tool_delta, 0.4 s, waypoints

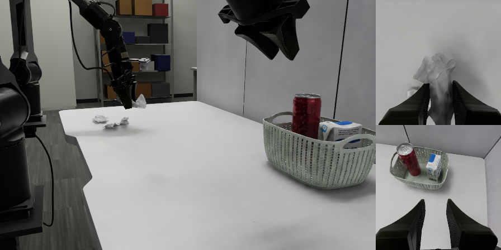R 136 6 510, 57 72 38, 55 1 -84, 29. L -174 176 1016, 20 98 -3, -17 0 -99, 29. Camera 255, 0 23 97, 100 0 0

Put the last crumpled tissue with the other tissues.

R500500500500500500501 L456402501503500483471
